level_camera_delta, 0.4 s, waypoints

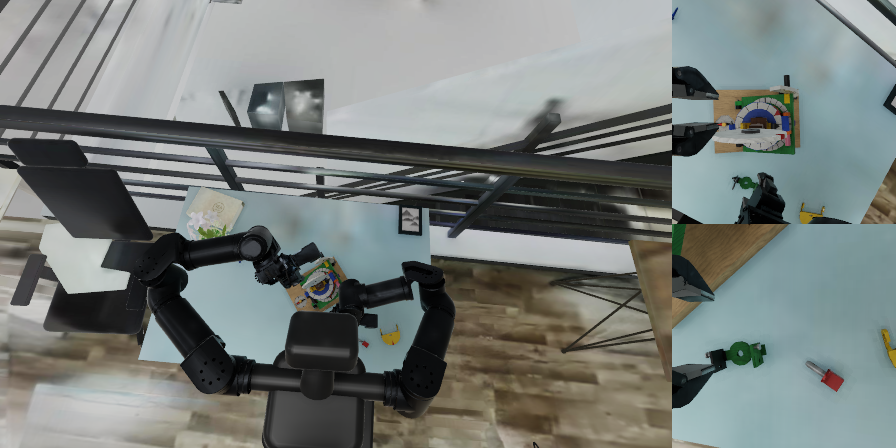R 27 1323 99, -12 99 -5, -7 -6 -100, 60. L -111 1069 240, 22 96 14, 48 2 -87, 23. Camera 1427, 2 93 37, 100 -2 0

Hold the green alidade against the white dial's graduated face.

R487549465507481487501 L501499499500500500501
